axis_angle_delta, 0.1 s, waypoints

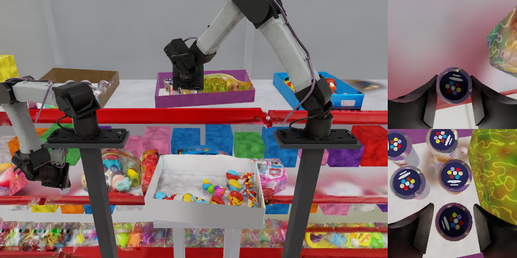R 394 45 402, 86 -1 -51, -1 -100 1, 63. L 271 565 39, 79 -16 -59, -20 -98 0, 46. Camera -697 13 763, 90 1 -44, 1 -100 0

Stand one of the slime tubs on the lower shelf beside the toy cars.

right position: -0.1 -0.1 -0.1; rotation: -0.40 -0.17 -0.90 0.4; gripper: 3.4
left position: -0.1 -0.2 -0.1; rotation: -0.74 0.67 0.04 0.4; gripper: 6.0
